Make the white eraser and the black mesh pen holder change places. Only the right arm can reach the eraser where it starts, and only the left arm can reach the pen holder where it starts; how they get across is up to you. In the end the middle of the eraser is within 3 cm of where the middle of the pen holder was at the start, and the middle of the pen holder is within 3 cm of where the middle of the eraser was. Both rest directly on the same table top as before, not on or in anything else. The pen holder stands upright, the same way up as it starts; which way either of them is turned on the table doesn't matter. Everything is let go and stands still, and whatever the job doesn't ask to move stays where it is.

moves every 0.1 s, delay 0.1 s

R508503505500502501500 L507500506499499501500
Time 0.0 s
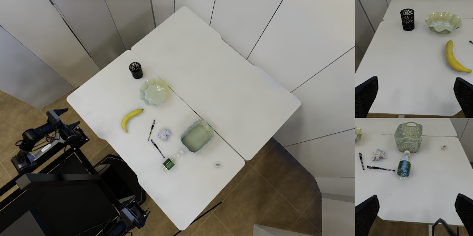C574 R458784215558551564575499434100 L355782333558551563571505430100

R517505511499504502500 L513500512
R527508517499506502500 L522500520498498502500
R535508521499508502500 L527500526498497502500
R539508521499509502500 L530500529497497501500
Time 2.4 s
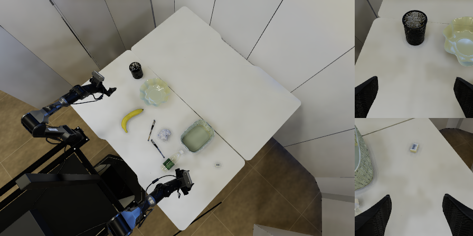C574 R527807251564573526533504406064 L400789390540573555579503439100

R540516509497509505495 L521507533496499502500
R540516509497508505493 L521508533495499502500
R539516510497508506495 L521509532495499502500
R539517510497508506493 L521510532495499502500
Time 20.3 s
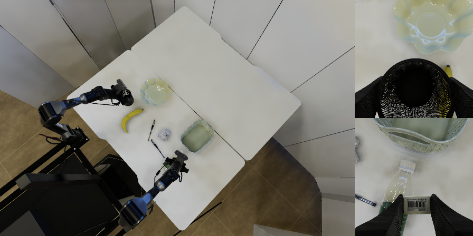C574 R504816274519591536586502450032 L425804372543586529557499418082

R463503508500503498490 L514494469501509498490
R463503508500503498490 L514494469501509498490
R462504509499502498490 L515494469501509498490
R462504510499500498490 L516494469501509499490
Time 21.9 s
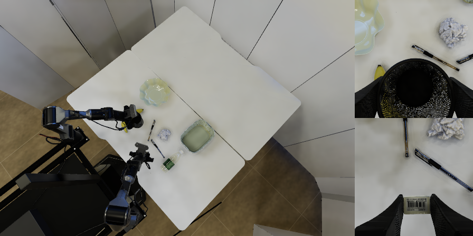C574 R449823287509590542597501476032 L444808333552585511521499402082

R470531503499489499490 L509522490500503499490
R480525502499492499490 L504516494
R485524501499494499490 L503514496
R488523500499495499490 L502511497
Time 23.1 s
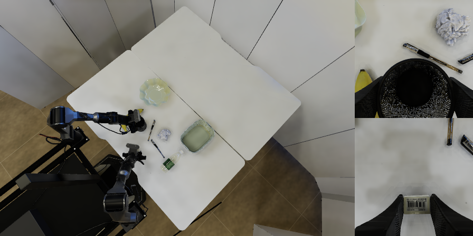C574 R438836288506590543599500486032 L446818332553584510519499402082

R498516496 L500507498
R498513496 L500504498
R498510496 L500502498
R498509496 L501501498
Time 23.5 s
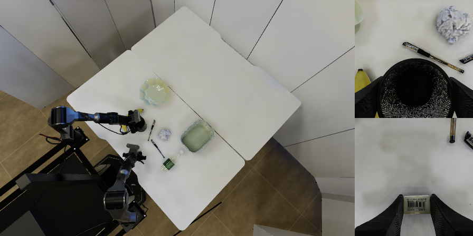C574 R438838289506590543599499486032 L445819332553584510519499402082

R499508496 L501501498
R499508495 L501501498
R499507496 L501501498
R500505497
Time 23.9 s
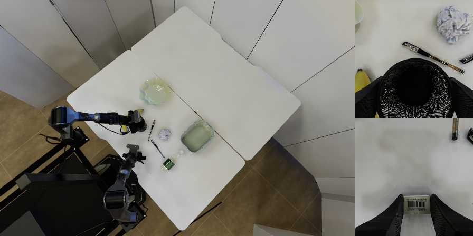C574 R438839288506591542599499487032 L446820332553584510519499402082

R500502499
hold
hold
hold
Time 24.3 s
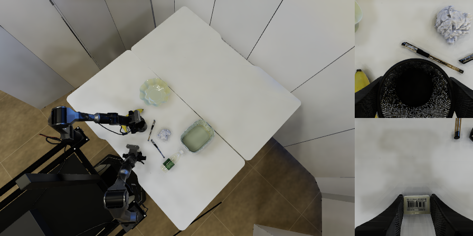C574 R438839288506590542599499488032 L446820331553584510519499402082

hold
R500501499500500500520 L500500500500500500518
R500501499500500500520 L500500500500500500518
R500501499500500500517 L500499500500500500516
hold
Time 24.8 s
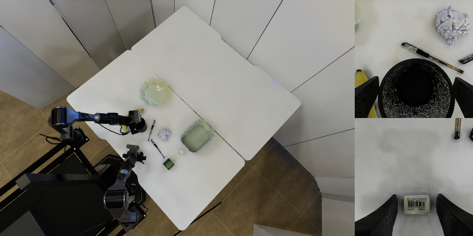C574 R438839288506590543599499488051 L446820331553584510519499402098

hold
hold
hold
R503491499 L493492498
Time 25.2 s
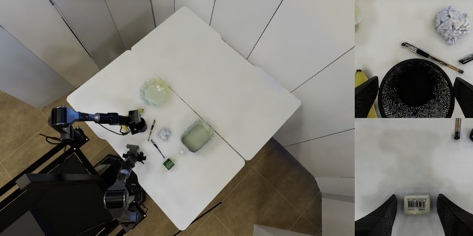C574 R438839288506590543599499488051 L446820331553584510519499402098

R505481500499501500500 L486484497
R512472504500503500500 L476479492500501501500
R520463511502506500500 L468479488
R526460519504507500507 L463487482500503502500
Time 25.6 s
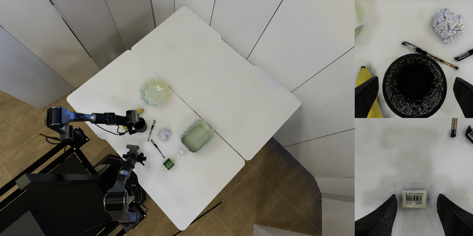C574 R440835287506591540599499487051 L441813329554584509518499402098

R529460523504507500507 L461494479500503503500
R530462524504506500512 L463502476500505504500
R530464525505506500508 L464507474500505504500
R529465527505505500512 L468512471500506504487
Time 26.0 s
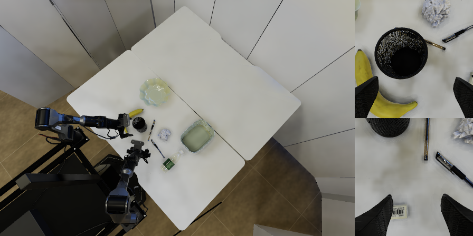C574 R449826294509591541598499481065 L430812321553585506513499401098

R528465529505504500509 L472515470500506503487
R523466532505502500513 L479517468500508503481
R519469533504501500508 L485518466499509502488
R513469535504499500512 L491517464499510502482
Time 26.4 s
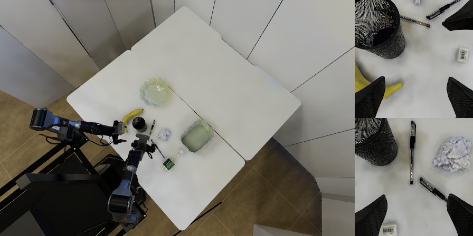C574 R456818304511589545598499478081 L422818310549587502504500400075

R509469536504498500509 L494517462500510502488
R502469537504497500513 L497518461500511503482
R497470537504496500509 L498519461500511503487
R488474536503494500506 L507518465500509503490
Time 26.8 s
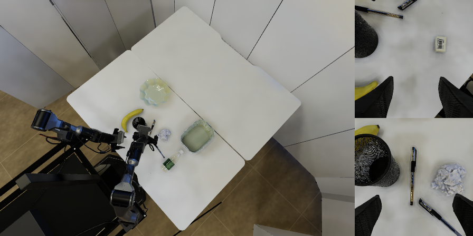C574 R458810315510587548598499481097 L421823297546588495491499400052

R480479532503492500500 L516515469500506502500
R480484523503493501500 L518508479500503501500
R479488515503494501500 L520504486
R479489510502494501500 L520503491
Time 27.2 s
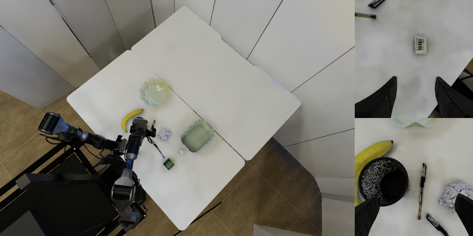C574 R452808323507586550599499488099 L425827289544590493486499401049

R480489509502495501500 L520503493
R481489508503495501500 L517503495
R486489507503496501500 L512502497
R489489506503497501500 L510501498
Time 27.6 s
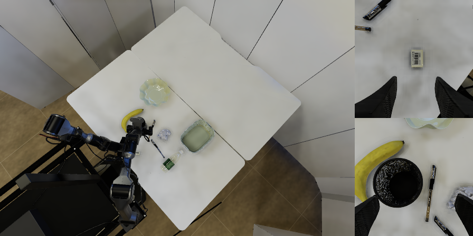C574 R447808324504587550600499493099 L431828287545589493485499401049

R490489505503498501500 L509501499501499502500
R489488505503498501500 L509501500
R488488505503497501500 L508502501
R488488504503497501500 L508502501
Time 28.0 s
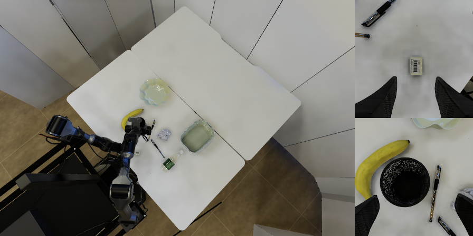C574 R445808324503587550600499496099 L434828287544589493486500401049

R491488504503498501500 L506502501
R494488504503499501500 L504501502
R496488504503499501500 L502501503
R497488504503500501500 L501501503
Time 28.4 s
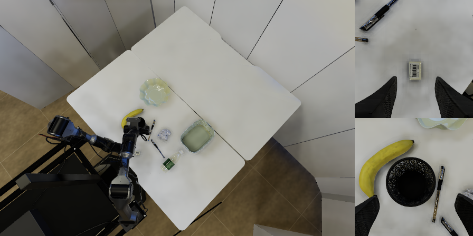C574 R443808324502587550600499497099 L435828286544589493485500401049

R497488504503500501500 L501501503
R497489504503500501500 L501501504
R498491503 L500501503
R499492501 L500501502
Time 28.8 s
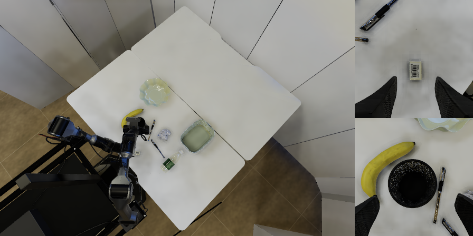C574 R442807325502586551600500497099 L435828286543590494486500401049

R500495501
R500497501
hold
hold
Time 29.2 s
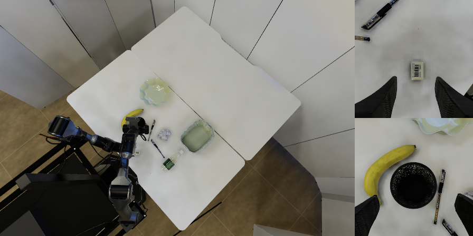C574 R442805325501585552600500497099 L435829287543590494486500401049

hold
R500508505 L503506499500499500500
R500516511 L506511498
R499526518 L509517497
R499535522 L512518496499499499500
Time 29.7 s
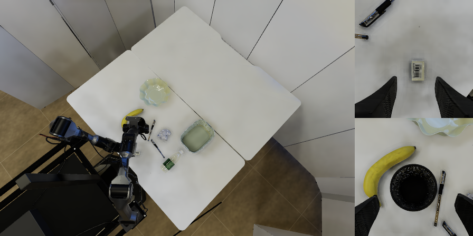C574 R442808327501585552600500497099 L436832287541591495488500401049

R499534521500499500500 L512515496
R500530519 L511513496
R500523516 L510510496
R500519514 L509509496
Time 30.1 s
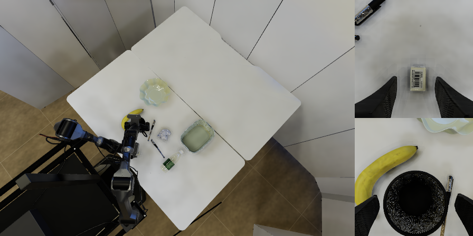C574 R442817333501586552600500498099 L439838286541591495489500401049

R500513509501500500496 L507505497499500497495
R500509505 L505501497499500497495
R500506503 L504499498
R500505503 L502499498
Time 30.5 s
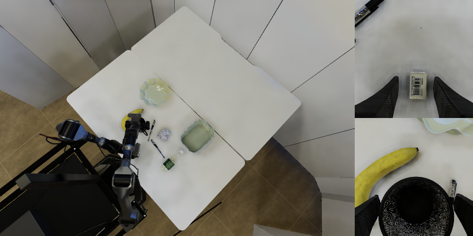C574 R442819335501585552600500498096 L440839286542590496490500401044

R500506502 L501499497
R500506502 L501499497
R500505501500500500460 L501500498500501500460
R500503501500500500460 L500500499500501500460
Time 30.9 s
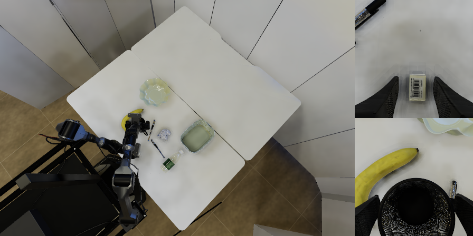C574 R442820335501585552600500498081 L441839286543590495489500401030

R500501500500500500460 L500500499500501500470
R500501500499500500460 L500500499500500500479
R500501500499500500460 L500500499500500500479
R500501499499500500460 L500500499500500500479
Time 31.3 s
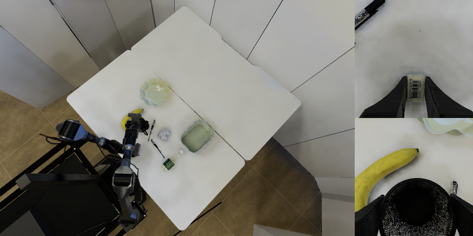C574 R442820336501585553600500498080 L441839286543590495489500401021

R500492498 L500491499
R500483498 L500482499
R502472494 L497470503
R505461491500501500490 L495461507500498500490
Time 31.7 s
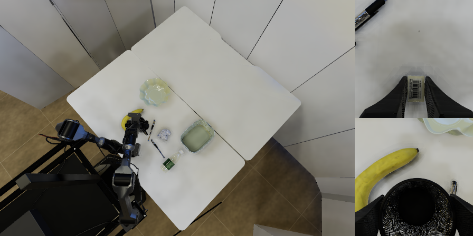C574 R442818335501586551600500498080 L440836286543590495488500401021

R506460489 L493465509
R507464489502502500490 L492472511500497500490
R507476493 L494483509
R506486495 L496491507
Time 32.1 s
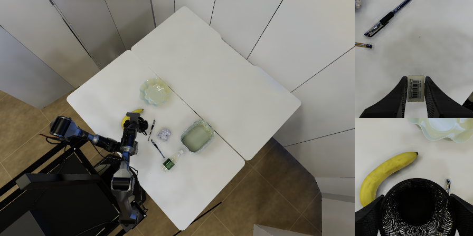C574 R442808333501585552600500498080 L439826287545589495489499401021

R505493496 L496497505
R505494496 L496499505
R505494496 L497499505
R505494496 L497499504
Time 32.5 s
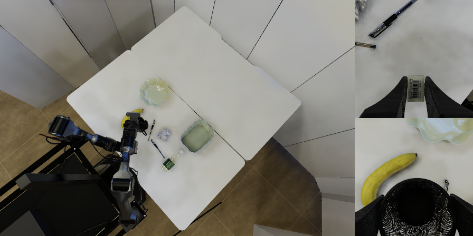C574 R442808333501585552600500498080 L439825288544589495490499401021

R504495497 L497499503
R503496498 L497500502
R501498499 L498500502
hold
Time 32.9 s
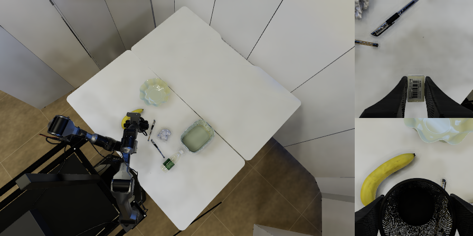C574 R443807332501585552600500497080 L438825289544590496491500400021

hold
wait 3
R514495499500503500490 L495498503
R528490498500506500490 L490496508500499500490
R532489498500506499490 L490496508
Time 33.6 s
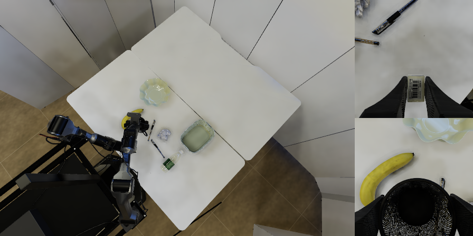C574 R446807331502586551600500495080 L437825289544590496491500400021

R536485496501507499490 L485493516500496500490
R537483493501508499490 L480490524500495500490
R538483492501508499490 L476489528500494500490
R539484487501508499490 L477490532500493500490
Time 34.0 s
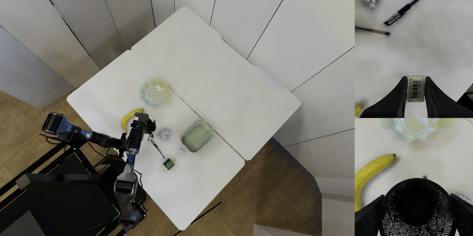C574 R458803329507586551599500486080 L430821296544590498496500400021

R538485484501508499490 L480492534500491500490
R535488477501508499490 L484494537500490500490
R532492472500508499490 L487495539500489501490
R529495469500507499490 L491497540500488501490
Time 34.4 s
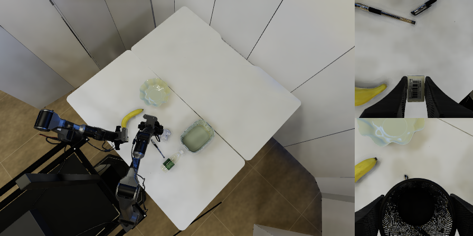C574 R471798321512586549597501475080 L424819310544590503509500400021

R527496469501507499490 L493499541500488500490
R526496468502507499490 L496501541500488500490
R525497468502507498490 L499501542500488500490
R525497468502508498490 L502501541500488499490
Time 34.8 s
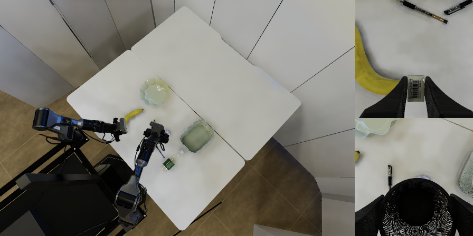C574 R478798310516586548594501467080 L421819322542590509522500402021

R525498468502508498490 L504501542500488499490
R526498469502508498490 L506501542500489499490
R528499469502509498490 L509500542500489498490
R530499470502509498490 L510500542500490498490
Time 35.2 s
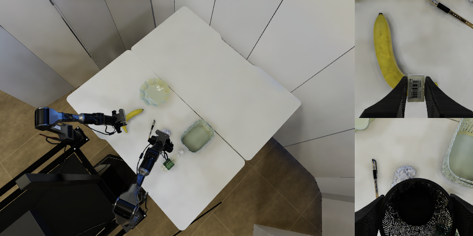C574 R486797299521586546591501458080 L420820336539591515535500406021

R530499470502509498490 L510500543501490498490
R531499471502510498490 L511500543501490498490
R531499472502510498490 L511500543501491498490
R532499473502510498490 L510499544500491498490
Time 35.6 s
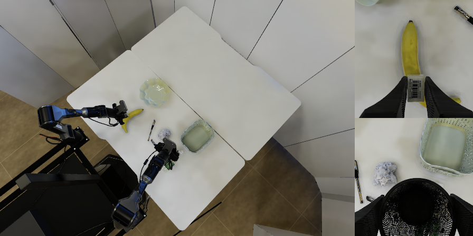C574 R496798288526586544585501447080 L421820349537591520546500411021

R533499473501510498490 L509498544500492498490
R534499474501511498490 L508498544500492499490
R534500474501511498490 L507498543500492499490
R535500475501511498490 L506498543500492500490
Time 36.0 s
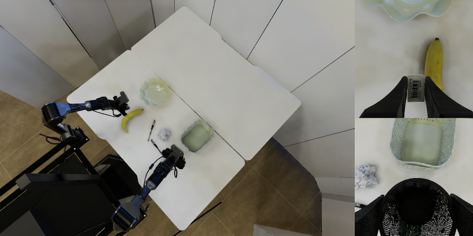C574 R507798279532586540577501437080 L422820364536590523555499416021

R537500475501510498490 L505497543500492500490
R538500476501510498490 L505496544500492500490
R540501478501510498490 L505496544500492500490
R541502482501510498490 L505497544500492500490
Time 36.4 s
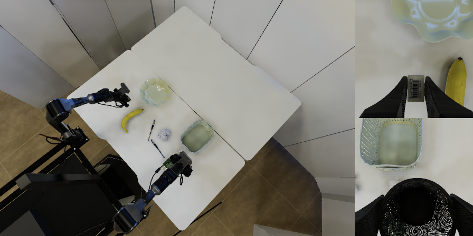C574 R519798269538586535567501426080 L423818379534590527563499423021

R543504485500509498490 L505498543500493500490
R544505489500508498490 L506499543500493500490
R546506491500508498490 L506499544500493500490
R546507494500506499490 L507501544500493500490
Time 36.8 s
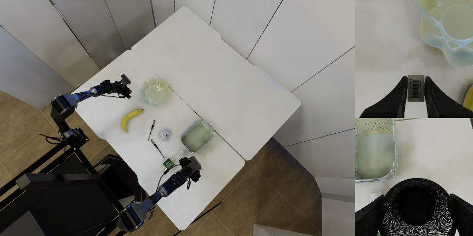C574 R531799265541585532560501420080 L423818392531590529569500428021

R546508497500506499490 L507502544500494500490
R546509500499505499490 L508505543500494500490
R544511503499504500490 L509506542500495499490
R543512505499503500490 L510509542500495499490
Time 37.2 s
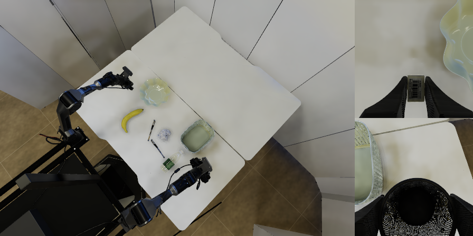C574 R546801265544585529554501416080 L425819406529590531574500433021

R543513505499503500490 L510510542500496500490
R543515506 L511513541500496500490
R542516507499502500490 L511515539500496500490
R540519507 L511519537500496500490
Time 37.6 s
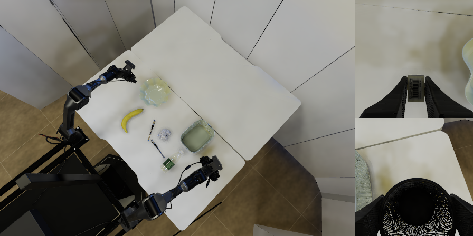C574 R560805267545585528551501414080 L428824419528590533577499436021

R536521508499501501490 L509520533500497500490
R525517505 L506515523
R519518504 L505515518
R516517504499500500490 L506514515501499499490
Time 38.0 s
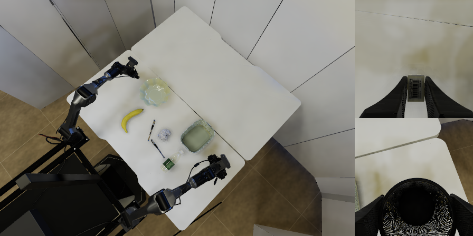C574 R569810269545585526549501413080 L429830427526591533579500438021

R515516504 L506514514
R511516503 L504513511
R508515502 L503511508
R507513501 L503509507
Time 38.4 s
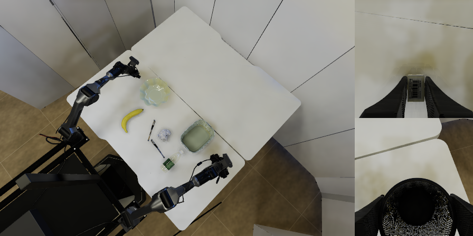C574 R572815270545586526549501413080 L430835430526591533579500439021

R507510501 L504506506
R506509501 L504505506
R505509502 L504505505
R505510502 L504507505
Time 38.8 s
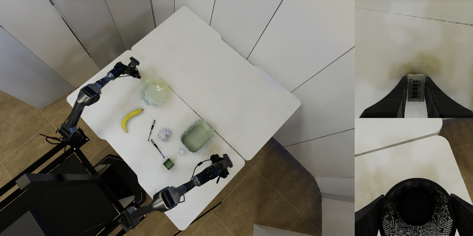C574 R573818270544586525549501413080 L430837431525591532579500439021

R505509502 L504506506
R504509502 L504504506
R504507502 L503501505
R504505501 L504499505
